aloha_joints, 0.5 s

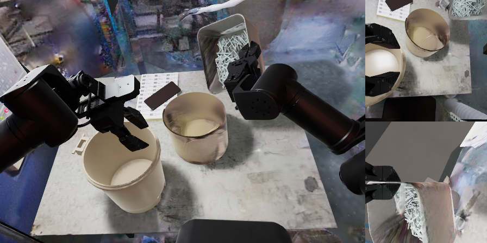R joints -82 -22 63 -84 98 -50 77, 723 -100 392, 96 -24 -17, 14 89 -44, 3. L joints 47 111 74 -120 47 57 -67, 425 214 333, 18 -36 -92, -98 -14 -14, 55. Camera 11 14 939, 60 12 -79, 7 -99 -10
[0.821, 1.944, 1.290, -2.101, 0.817, 0.995, -1.166, 0.51, -1.430, -0.386, 1.104, -1.472, 1.716, -0.872, 1.340, 0.03]

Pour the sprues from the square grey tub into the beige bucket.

[0.821, 1.944, 1.290, -2.101, 0.817, 0.995, -1.166, 0.52, -1.408, -0.360, 1.272, -1.586, 1.982, -0.771, 1.344, 0.00]
